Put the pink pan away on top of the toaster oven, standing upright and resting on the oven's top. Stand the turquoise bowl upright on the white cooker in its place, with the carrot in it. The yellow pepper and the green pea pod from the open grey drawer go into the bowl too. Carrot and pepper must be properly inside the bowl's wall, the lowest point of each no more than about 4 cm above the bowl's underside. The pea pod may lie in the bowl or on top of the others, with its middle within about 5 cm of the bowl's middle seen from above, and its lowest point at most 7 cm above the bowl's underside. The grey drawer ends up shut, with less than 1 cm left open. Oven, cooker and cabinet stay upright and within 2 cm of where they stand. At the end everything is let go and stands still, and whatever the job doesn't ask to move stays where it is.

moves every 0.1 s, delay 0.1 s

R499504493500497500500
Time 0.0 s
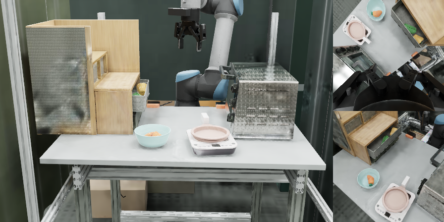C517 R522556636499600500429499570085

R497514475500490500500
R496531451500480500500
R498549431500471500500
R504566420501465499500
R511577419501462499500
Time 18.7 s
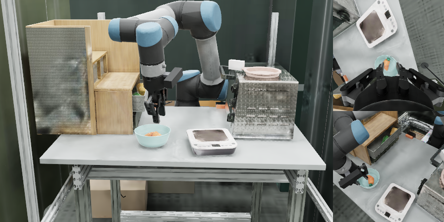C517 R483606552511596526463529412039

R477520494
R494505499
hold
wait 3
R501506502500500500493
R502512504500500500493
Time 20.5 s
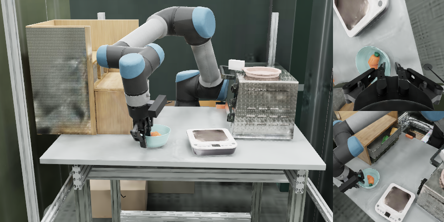C517 R481620555512596527464529412011

R501498500500500500484
R501499500500500500495
R501500500500500500494
R500499500500500500494
hold
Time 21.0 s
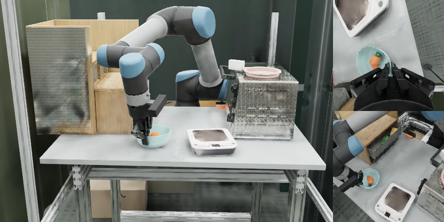C517 R481620555512595527463530412006

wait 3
R500492500
R500485500
R519471498500491501494
R539463497500483501494
R534472497500485500494
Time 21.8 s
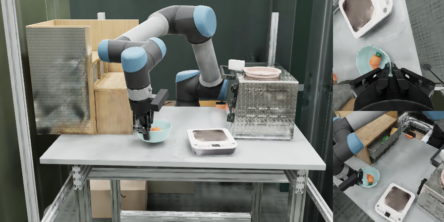C517 R487612554509595528472530409006

R514488499500494500494
hold
hold
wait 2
R526499495
R585498488500499500494
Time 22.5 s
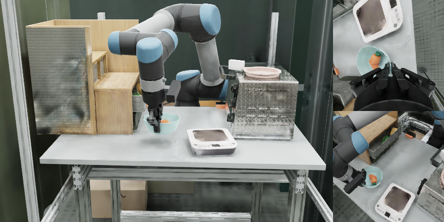C517 R492608554507596529477530407006

R637497487500497500494
R603498493
R570498499
R526498500
R520498500
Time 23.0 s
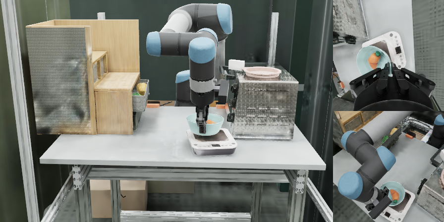C517 R534608550506595529479530407006

hold
hold
hold
hold
R500505500
R500512500
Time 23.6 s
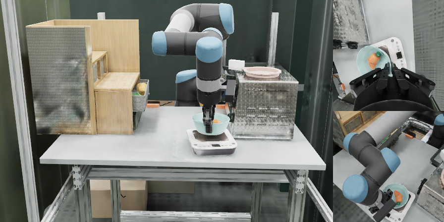C517 R533608550506596529479530407006

R500511500
R500508501
R500506501
R500506501500500500522
R500505500500500500522
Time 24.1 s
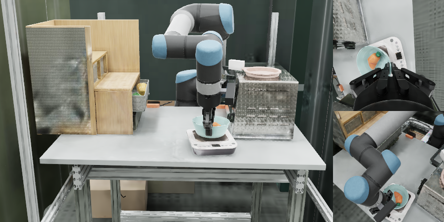C517 R533610550506596528479529407006

R501504501501500500522
R500503501501500499512
R499487496
R498472491
R494451499499508502500
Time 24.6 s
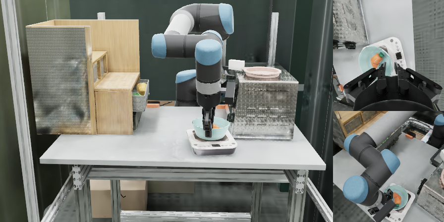C517 R533605549507596528480529407028

R491445511498516503500
R489439520497522504500
R489438520497523504500
R493460513498515503500
R496483505499506501500
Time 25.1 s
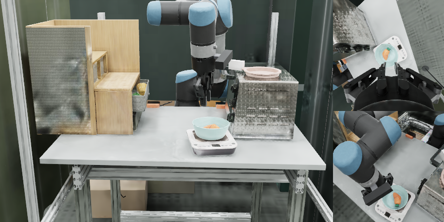C517 R529580555509597522452524415028

hold
hold
hold
hold
R496499503500502500500
R484495510500505501500
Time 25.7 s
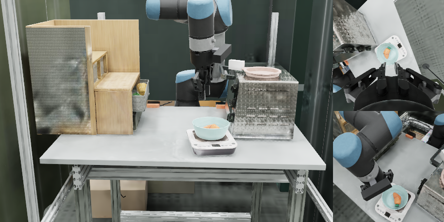C517 R528579556509597522452524416028

R468490521499509502500
R453485533498513502500
R442483546497517503500
R436482558496521503500
R435485570496524504500
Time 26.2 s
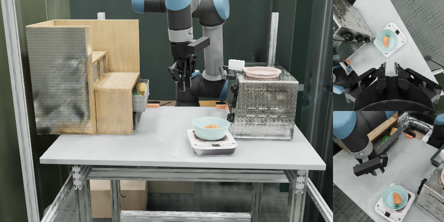C517 R505573575510598516431518430028

R439489580496526504500
R445495587496527505500
R454502591496528505500
R464509591496528505500
R474515587496527505500
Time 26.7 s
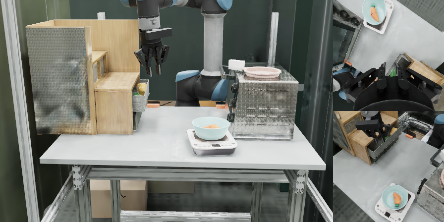C517 R484572610508600506409509461028

R483520581497526505500
R490524572498524505500
R496525561498521504500
R500523549498517504500
R501519536499512503500
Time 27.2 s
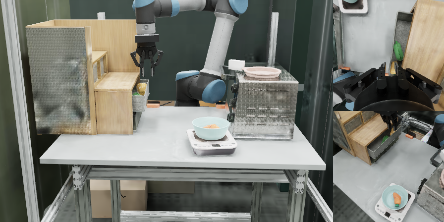C517 R480582642501600500400501495028

R501513521500508501500
R501507509500503500500
R501502502
hold
hold
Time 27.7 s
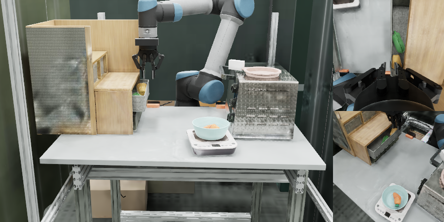C517 R480585647500600500400500502028

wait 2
R501507501
R502513501
R502517500
R502515500
R507511500
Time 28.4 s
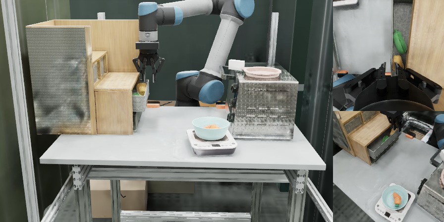C517 R481590647500600500400500502028

R512508500
R512505499
R512505499
R514505500
R517506500
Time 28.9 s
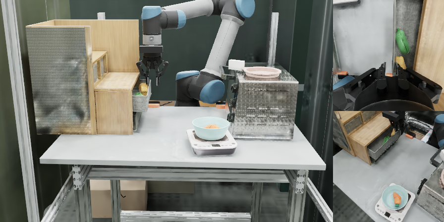C517 R486592647500600500400500502028

R517506500
R516506499
R516506500
R516506500
R513505500
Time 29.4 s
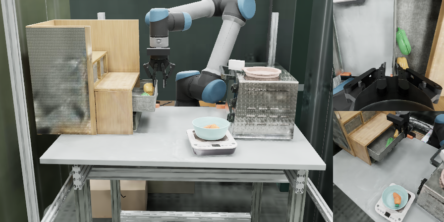C517 R493595647500600500400500502028

R513505499
R514505499
R517506500
R516506500
R516506500
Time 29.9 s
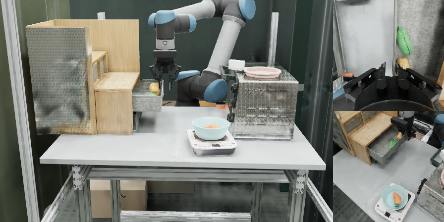C517 R500597646500600500400500502028

R516506499
R517506499
R513504500
R508504500
R504504500
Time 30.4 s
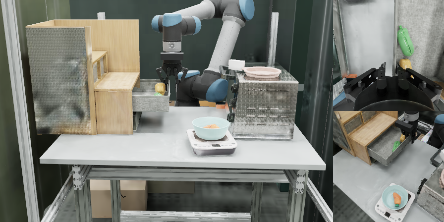C517 R505599646500600500400500502028

R497504500500500500523
R490503501500500500523
R490503501500500500522
R494503501500500500510
R499480500500505500500
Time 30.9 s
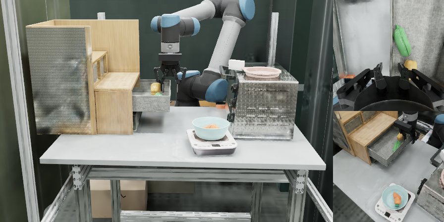C517 R503600646500600499400500502050

R499458500500510500500
R485452502500511500510
R470462504500508500510
R459469506500506500515
R459469506500505500506
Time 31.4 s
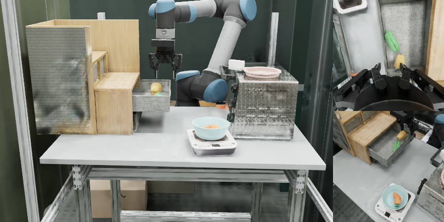C517 R494583648500600500401500515060

R474481504500503500506
R489491501
hold
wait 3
R499506500
R499512500500501500500
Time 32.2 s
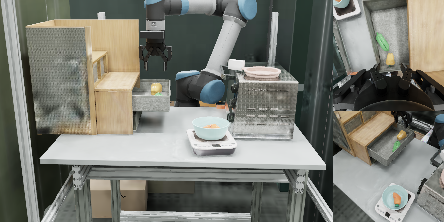C517 R487579649500600500402500518066

R499517500500502500500
R499517500
R499515500500502500500
R499515501
R499516501501502499500
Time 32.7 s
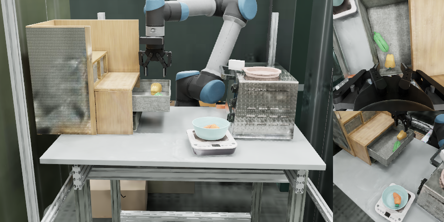C517 R487586648500600499402500520066

R499518501
R499518500500502500500
R499516501
R500516501500502500487
R500516501501501499487
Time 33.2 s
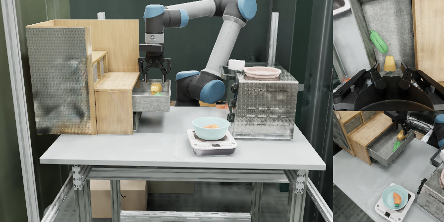C517 R487592649500600499402500522066

R500518500500501499488
R500518501
R501514501
R501509501
R500504500501500500460
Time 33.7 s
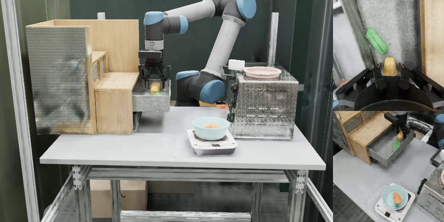C517 R487598649500600499403500523053

R500503500501500500460
R500502500500500500460
R501501500500500500461
R501500501500500500463
R501501501500500500463
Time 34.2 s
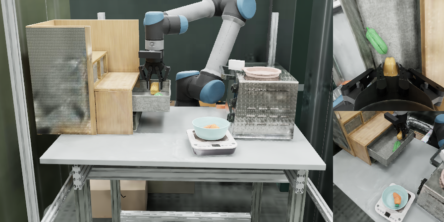C517 R487598649500600500403500523037

R500499502500500500463
hold
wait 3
R500480500
R500460500
R509450483500491500490
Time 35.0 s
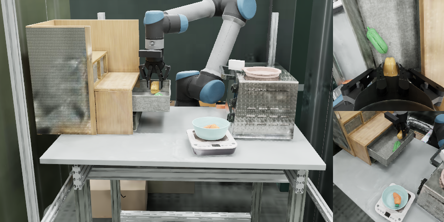C517 R487591649500600500403500523037

R518455465500483500490
R525458452500477500490
R525458452500477500490
R516473470500485500490
R507489487500494500490
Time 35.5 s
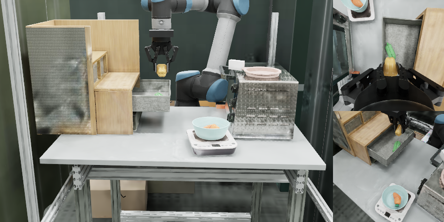C517 R496572632500600500400500493037

hold
hold
hold
R500500494500498500490
R501501479500492500490
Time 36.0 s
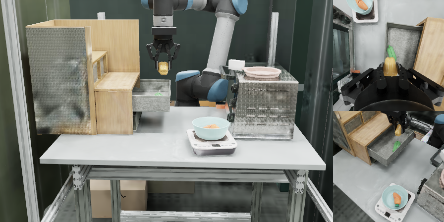C517 R496573630500600500400500492037

R504503456500485500490
R510507432500478500490
R520513413500473500490
R532522402500469500490
R546532397500467500490
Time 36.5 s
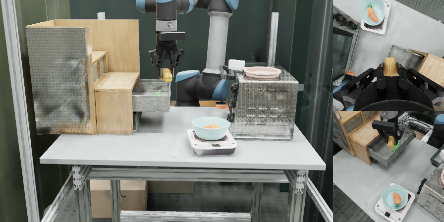C517 R504579596500600500411500455037

R558540400500467500490
R566545410500470500490
R566545425500474500490
R557539444500480500490
R538526466500487500490
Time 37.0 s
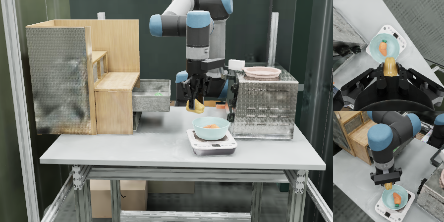C517 R531597561500600500437500423037

R518512485500494500490
R504503496
hold
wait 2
R500506499
R500512499
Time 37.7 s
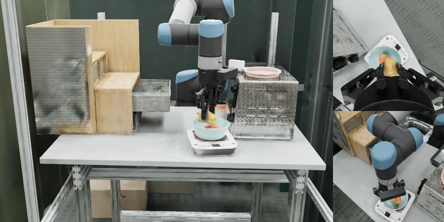C517 R533600559500600500439500421037

R500517500
R500518501
R500512501
R500508501
R500505501
